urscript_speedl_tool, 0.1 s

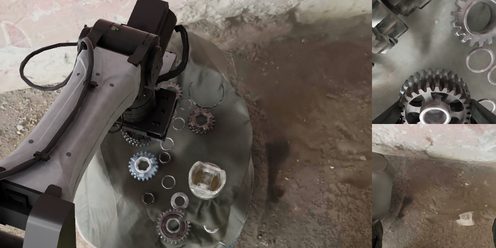R 329 460 312, -16 87 47, 94 -1 33, 98. L -71 741 236, -1 100 -2, 96 0 -29, 57. Camera 764, 0 95 30, 100 0 0

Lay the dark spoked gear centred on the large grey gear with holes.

speedl(in_tool([0.000, 0.000, 0.000, 0.00, 0.00, 0.00]), a=5) # right
rq_move(0) # right
speedl(in_tool([0.000, 0.000, 0.000, 0.00, 0.00, 0.00]), a=5) # left
rq_move(65) # left
